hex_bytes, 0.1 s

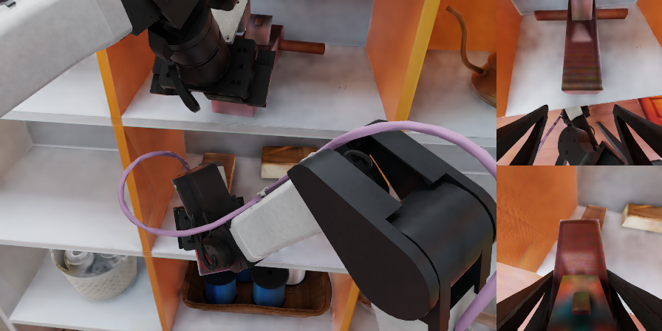R -71 528 516, -19 58 79, 97 1 24, 62. L -33 262 487, 15 74 66, 97 1 -23, 89. Camera 617, 0 62 78, 100 0 0

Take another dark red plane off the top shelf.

7F47FE8267E27F780CC557E67FD80D8137EA80800E
